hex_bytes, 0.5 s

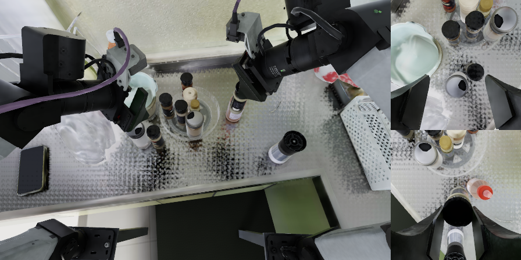R 116 378 286, -56 76 32, 49 -1 87, 37. L -147 406 259, 51 66 55, 69 7 -72, 79. Camera 618, 0 91 42, 100 0 0

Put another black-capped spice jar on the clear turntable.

A7177F8BE9178076B0B996C872B77E68380598A171
